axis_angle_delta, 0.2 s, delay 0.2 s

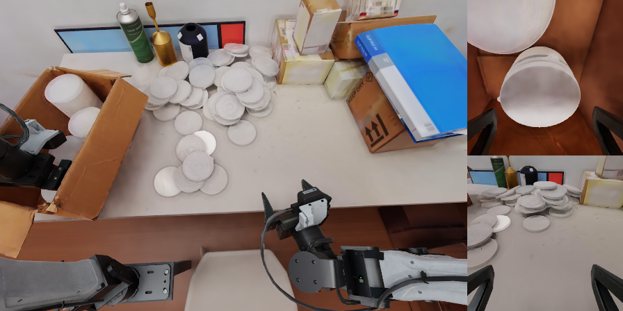R 174 -63 95, 93 25 -25, 26 -96 0, 98. L 220 468 102, -9 -3 -100, -14 -99 4, 97. Camera 57 64 590, 40 -2 -92, -5 -100 1

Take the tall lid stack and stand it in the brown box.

right position: 0.0 0.0 0.0; gripper: 9.8
left position: 1.1 0.7 11.1; rotation: 0.57 -0.82 0.00 5.8; gripper: 9.8
